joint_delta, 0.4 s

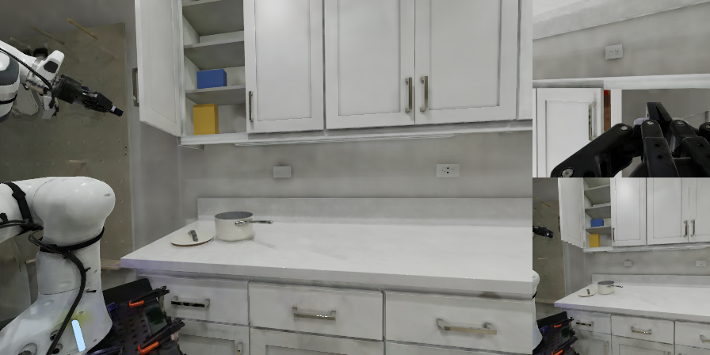R joints 27 -96 32 -150 0 120 33, 127 237 553, 92 18 -33, -19 98 1, 0. Camera 58 -678 342, 62 78 -4, 78 -62 -2

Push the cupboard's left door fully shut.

R417574573501460605600501
